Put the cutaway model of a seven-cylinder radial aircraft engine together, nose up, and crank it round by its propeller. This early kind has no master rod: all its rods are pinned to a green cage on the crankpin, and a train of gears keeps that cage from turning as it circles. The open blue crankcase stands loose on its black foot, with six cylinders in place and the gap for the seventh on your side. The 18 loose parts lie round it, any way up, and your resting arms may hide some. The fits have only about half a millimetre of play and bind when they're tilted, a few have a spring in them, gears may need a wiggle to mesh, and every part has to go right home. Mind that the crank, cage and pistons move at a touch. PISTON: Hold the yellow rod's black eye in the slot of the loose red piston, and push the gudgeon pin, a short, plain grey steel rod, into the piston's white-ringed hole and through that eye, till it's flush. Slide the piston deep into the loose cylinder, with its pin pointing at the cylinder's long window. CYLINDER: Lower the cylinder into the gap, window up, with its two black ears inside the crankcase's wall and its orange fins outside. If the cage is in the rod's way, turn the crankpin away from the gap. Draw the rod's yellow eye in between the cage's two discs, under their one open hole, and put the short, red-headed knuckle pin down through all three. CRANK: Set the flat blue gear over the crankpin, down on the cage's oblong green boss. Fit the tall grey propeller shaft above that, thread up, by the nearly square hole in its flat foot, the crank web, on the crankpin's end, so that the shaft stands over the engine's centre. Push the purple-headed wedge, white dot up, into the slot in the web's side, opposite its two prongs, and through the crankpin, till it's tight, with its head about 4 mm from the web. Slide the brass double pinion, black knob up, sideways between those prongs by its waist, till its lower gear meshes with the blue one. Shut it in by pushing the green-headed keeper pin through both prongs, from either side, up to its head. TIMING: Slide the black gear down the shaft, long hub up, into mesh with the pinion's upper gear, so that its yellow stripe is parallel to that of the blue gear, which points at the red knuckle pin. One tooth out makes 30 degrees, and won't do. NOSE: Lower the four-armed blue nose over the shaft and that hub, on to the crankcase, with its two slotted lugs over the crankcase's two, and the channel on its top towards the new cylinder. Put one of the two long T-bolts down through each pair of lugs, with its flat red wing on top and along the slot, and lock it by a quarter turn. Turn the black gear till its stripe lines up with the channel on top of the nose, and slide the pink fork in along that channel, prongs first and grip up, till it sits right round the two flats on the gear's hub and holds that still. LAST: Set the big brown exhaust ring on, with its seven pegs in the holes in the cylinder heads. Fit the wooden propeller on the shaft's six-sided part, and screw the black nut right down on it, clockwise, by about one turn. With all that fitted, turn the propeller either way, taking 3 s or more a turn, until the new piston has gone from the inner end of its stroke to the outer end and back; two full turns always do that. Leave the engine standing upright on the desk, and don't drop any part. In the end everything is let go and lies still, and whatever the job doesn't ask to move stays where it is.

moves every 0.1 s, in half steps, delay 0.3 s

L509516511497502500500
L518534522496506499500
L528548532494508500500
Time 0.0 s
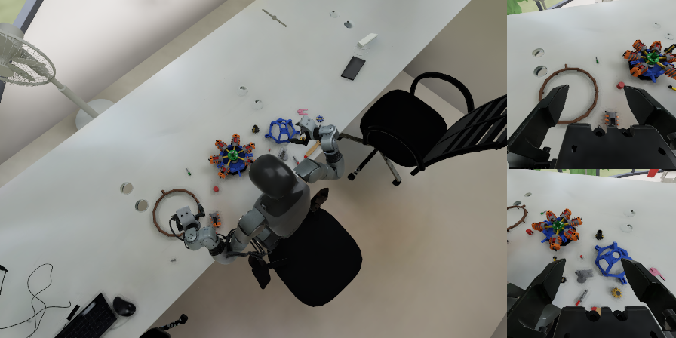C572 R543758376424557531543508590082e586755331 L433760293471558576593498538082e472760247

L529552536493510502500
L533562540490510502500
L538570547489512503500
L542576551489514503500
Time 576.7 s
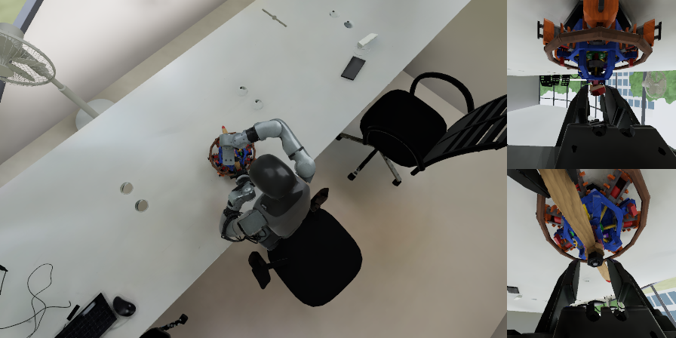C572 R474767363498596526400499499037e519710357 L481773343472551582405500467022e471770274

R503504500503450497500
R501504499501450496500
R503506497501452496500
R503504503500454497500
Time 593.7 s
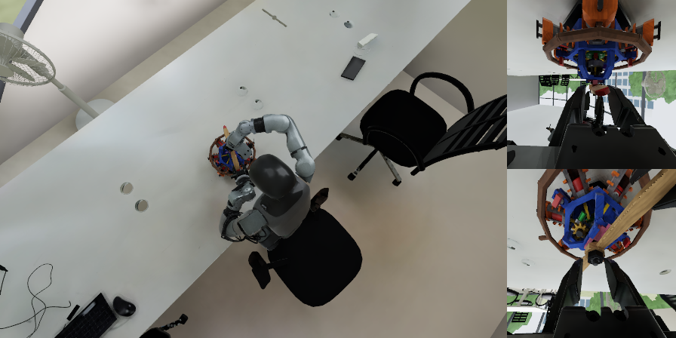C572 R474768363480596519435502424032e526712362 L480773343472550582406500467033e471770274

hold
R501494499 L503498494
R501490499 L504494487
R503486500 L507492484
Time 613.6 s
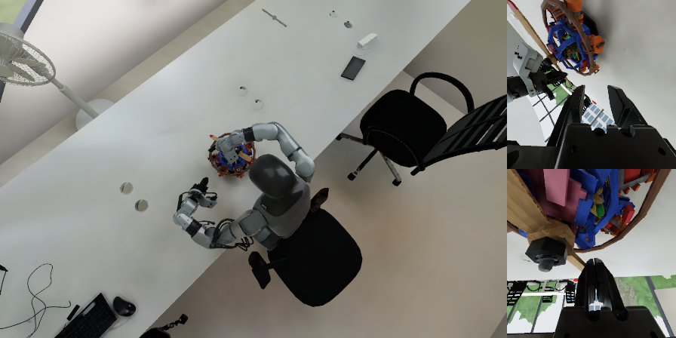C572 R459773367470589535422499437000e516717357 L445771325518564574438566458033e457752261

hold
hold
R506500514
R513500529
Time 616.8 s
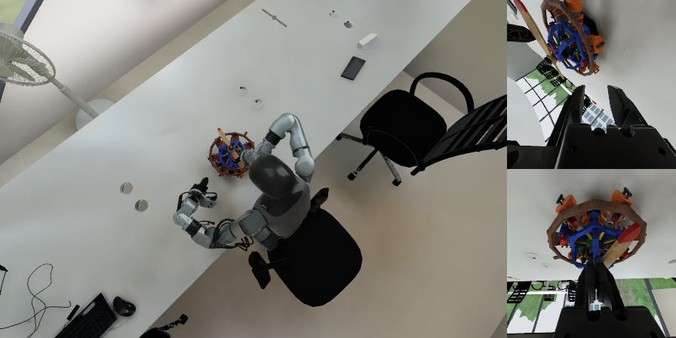C572 R483773352470588536423499436000e530716365 L445771325518564574438566458033e457752261

R454502490
R455508495
R453504503
R452502507
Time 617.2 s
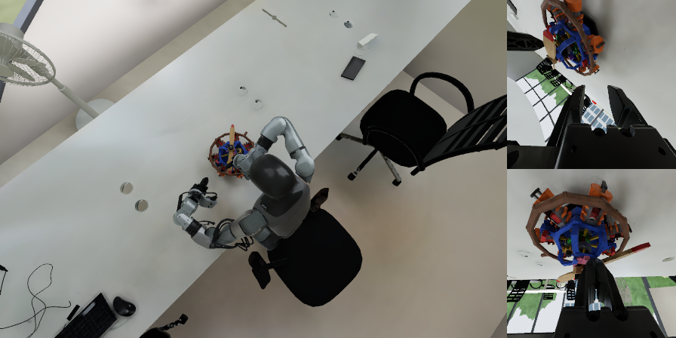C572 R475772348469588536423499437000e522716361 L445771325518564574438566458033e457752261

R470488505
R487474499
R503458494e508466497
R508452491e513460495
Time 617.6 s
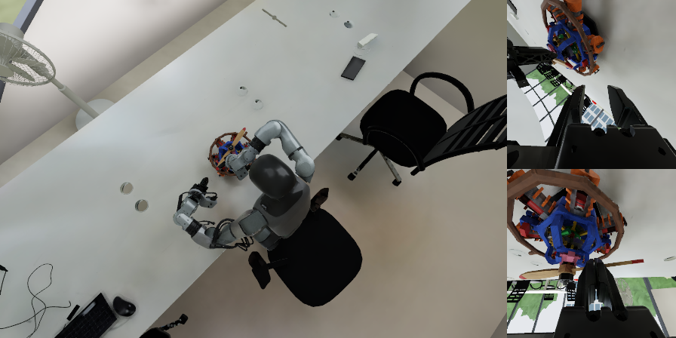C572 R468772349470588537422500437000e519715358 L445771325518564574438566458033e457752261

R510470490
R508494491
R504502493
R501502496
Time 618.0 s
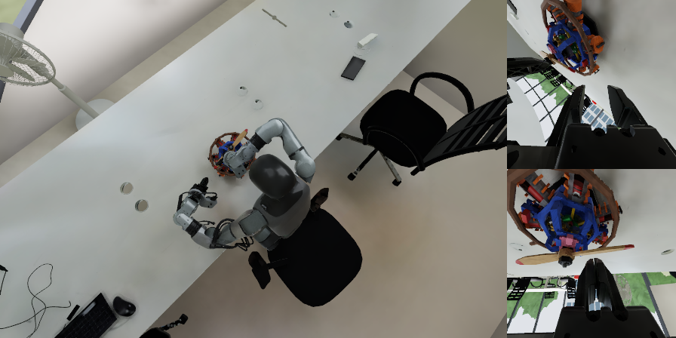C572 R468764349469588537422499437000e519710358 L445771325518564574438566458033e457752261

R501502496
hold
hold
hold
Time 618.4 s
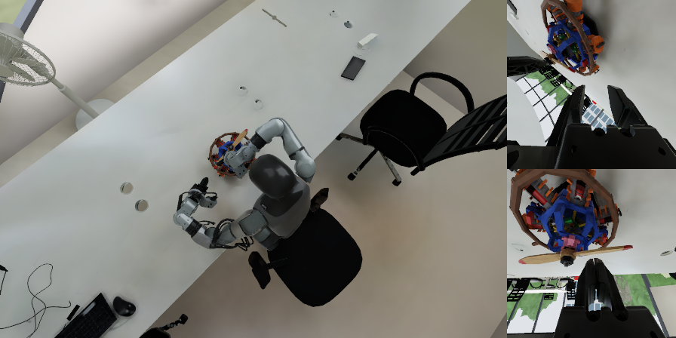C572 R469764349469588536422499437000e520710358 L445771325518564574438566458033e457752261

hold
hold
hold
hold
R510486501500500500514
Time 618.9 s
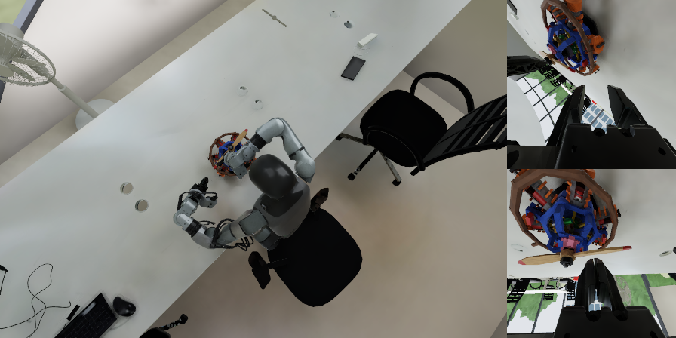C572 R469765348470588536422499437000e520709358 L445771325518564574438566458033e457752261

R521472501500500500513
R528460499500500500524
R530460495500498500515
R530460495500498500522
R531460496500498500515e530458495
R518474495501498499508e520466491
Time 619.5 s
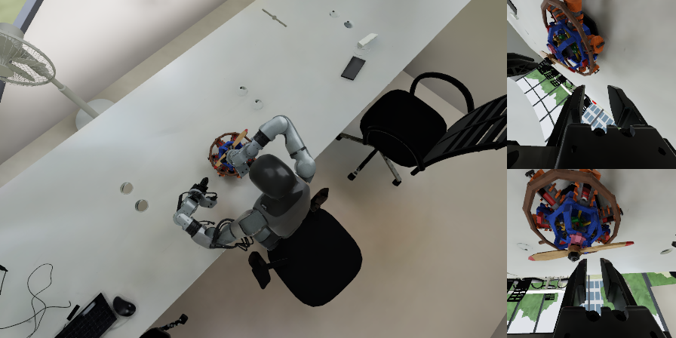C572 R473759349470588536422498438025e524706359 L445771325518564574438566458033e457752261

R511492497
R504508498
hold
hold
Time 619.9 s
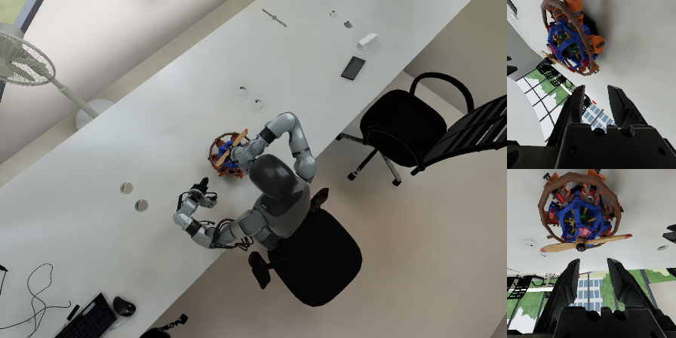C572 R477754349469588536422499437039e528701359 L445771325518564574438566458033e457752261

hold
hold
hold
hold
hold
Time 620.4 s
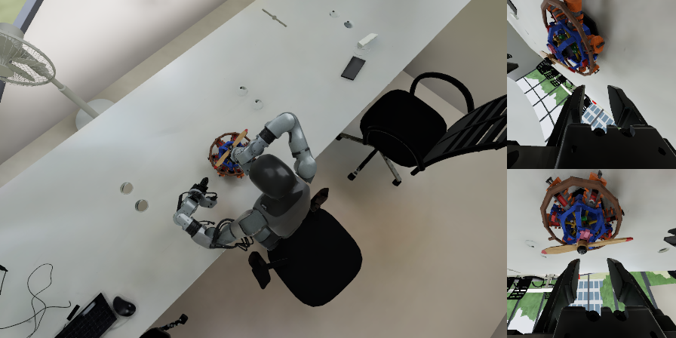C572 R477754349470588536422500437039e528701359 L445771325518564574438566458033e457752261

hold
hold
hold
hold
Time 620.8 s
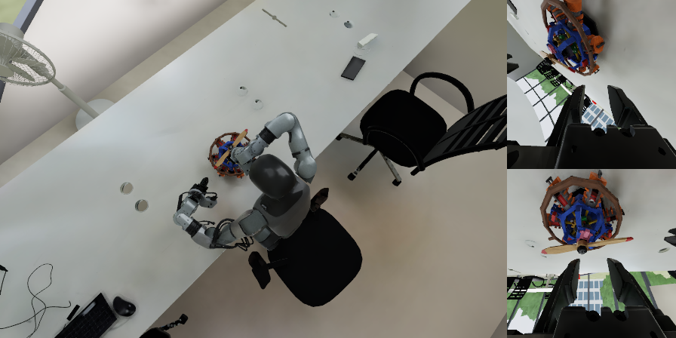C572 R477754349470588536422500437039e528701359 L445771325518564574438566458033e457752261

hold
hold
hold
hold
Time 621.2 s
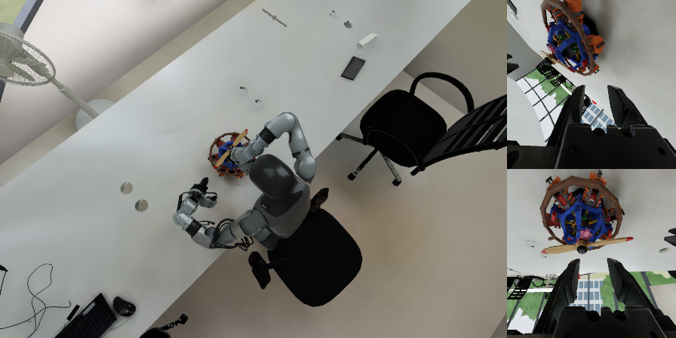C572 R477754349470588536422500437039e528701359 L445771325518564574438566458033e457752261

hold
hold
hold
hold
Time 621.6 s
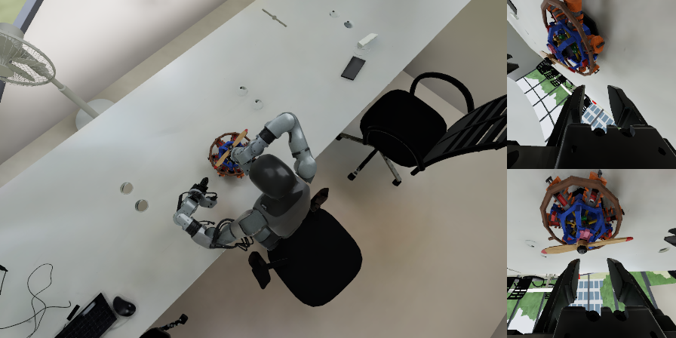C572 R477754349470588536422500437039e528701359 L445771325518564574438566458033e457752261

done
